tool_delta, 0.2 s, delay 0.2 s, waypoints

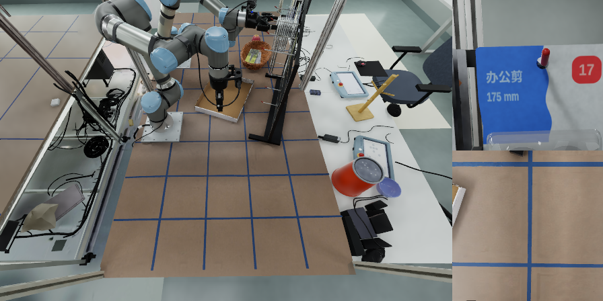R -35 640 608, 0 100 0, 2 0 -100, 88. L 272 514 1061, 96 -1 -27, -27 0 -96, 82. Camera 997, -1 87 48, 100 1 0

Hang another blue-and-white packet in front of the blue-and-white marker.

R500500500500500500500 L501499503498500500460
